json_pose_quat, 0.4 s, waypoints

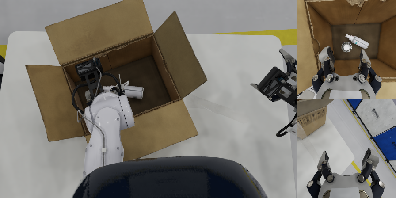R 549 -319 260, 79 46 -41, 61 -61 51, 107. L 528 130 154, 49 15 -86, 29 -96 0, 80. Camera 247 17 1089, 27 -2 -96, -6 -100 0
{"right": {"position": [0.549, -0.319, 0.260], "rotation": [0.019, 0.712, 0.443, 0.545], "gripper": 0.107}, "left": {"position": [0.528, 0.130, 0.154], "rotation": [0.038, -0.954, -0.140, -0.262], "gripper": 0.080}}

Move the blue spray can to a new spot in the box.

{"left": {"position": [0.525, 0.128, 0.102], "rotation": [0.035, -0.953, -0.130, -0.271], "gripper": 0.075}}
